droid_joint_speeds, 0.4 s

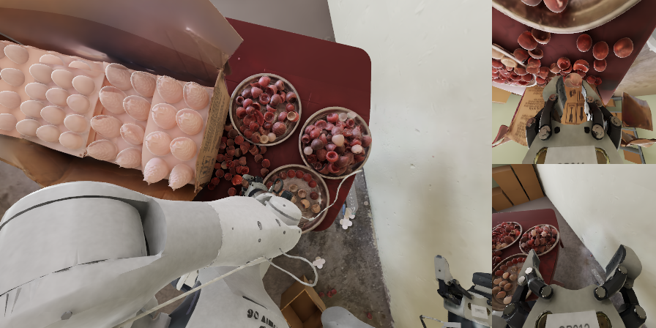R joints -80 -58 121 -130 -35 -8 79, 456 -350 297, 92 25 -29, 25 -97 -2, 126. L joints 144 79 -134 -115 -19 -3 -61, 314 148 90, 4 32 -95, -99 -12 -9, 30. Camera 389 200 704, -3 -2 -100, 53 -85 0

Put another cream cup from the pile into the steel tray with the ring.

[0.00, 0.00, 0.00, 0.00, 0.00, 0.00, 0.00, 0.00, 0.03, 0.06, -0.09, 0.04, -0.04, 0.08, 0.04, 0.81]
